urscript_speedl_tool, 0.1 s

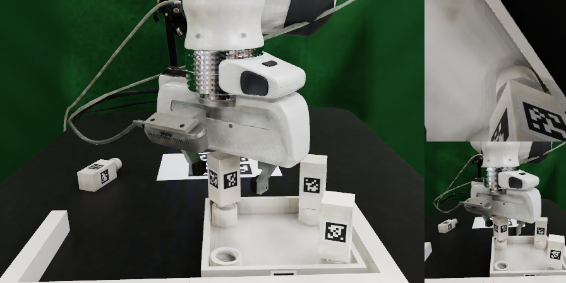R 11 205 489, 0 100 1, -79 -1 61, 79. Camera 283, -1 31 95, 100 3 0

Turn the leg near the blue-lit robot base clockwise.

speedl(in_tool([0.002, 0.004, -0.002, -0.01, -0.01, -1.98]), a=5)
rq_move(0)
